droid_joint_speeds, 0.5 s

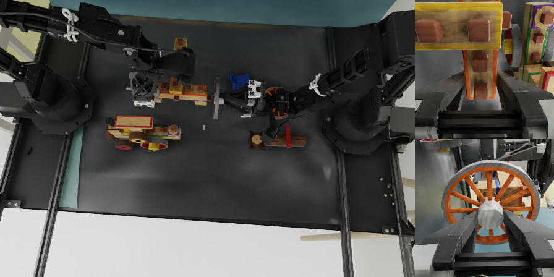R joints -1 14 59 -2 -74 -89, 2 -42 139, -1 100 0, 1 0 100, 27. L joints -1 -6 22 1 73 0, 1 146 171, 0 -2 -100, -100 0 0, 31. Camera -307 -14 811, 27 1 -96, 7 -100 1

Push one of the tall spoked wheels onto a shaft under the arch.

[0.00, 0.01, 0.00, 0.00, 0.00, 0.00, 1.00, 0.00, 0.00, 0.00, 0.00, 0.00, 0.00, 1.00]
